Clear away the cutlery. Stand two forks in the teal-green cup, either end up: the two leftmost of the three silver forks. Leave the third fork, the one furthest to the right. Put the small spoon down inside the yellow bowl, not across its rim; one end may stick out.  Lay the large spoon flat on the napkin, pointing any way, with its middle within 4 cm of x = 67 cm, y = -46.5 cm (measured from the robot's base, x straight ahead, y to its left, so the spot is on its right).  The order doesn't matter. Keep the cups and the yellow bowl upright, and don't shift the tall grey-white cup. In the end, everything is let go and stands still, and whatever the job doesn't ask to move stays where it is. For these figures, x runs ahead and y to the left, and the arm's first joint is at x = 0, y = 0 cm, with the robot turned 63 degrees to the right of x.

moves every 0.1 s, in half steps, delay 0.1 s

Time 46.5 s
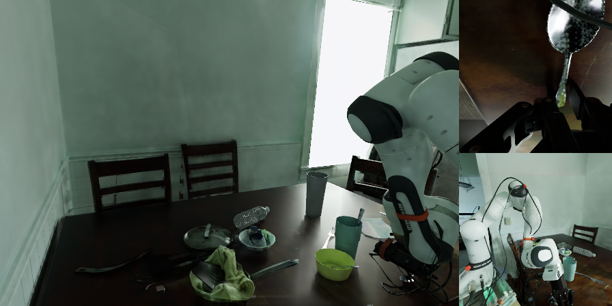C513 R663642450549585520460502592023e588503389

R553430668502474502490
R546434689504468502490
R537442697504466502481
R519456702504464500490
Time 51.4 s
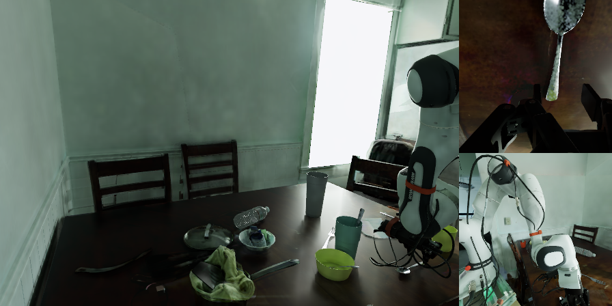C513 R665637460531593517456498590048e617490387

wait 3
R500504496498500502500
R502510494496498502500
R502510494
R506514494
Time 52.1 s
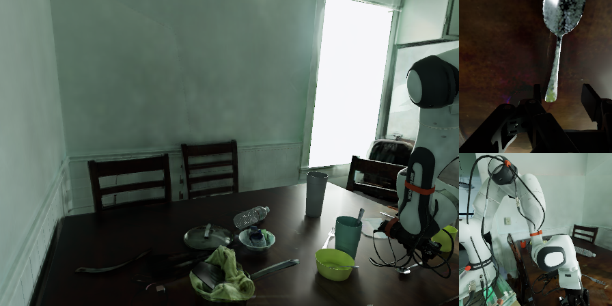C513 R664638460531594517455499590048e617491387

R508516495496500502500
R508512497
R506514496
R506516498
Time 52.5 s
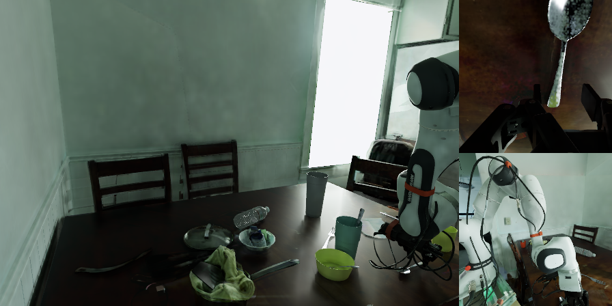C513 R665640460531594516455500589048e618492388

R504516498
R504514500
R504512500
R504510502
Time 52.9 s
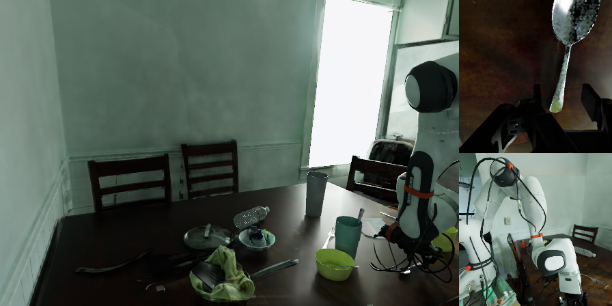C513 R665642459531594515455501589048e618493389

R504510504
R504510504
R504510504
R504510504
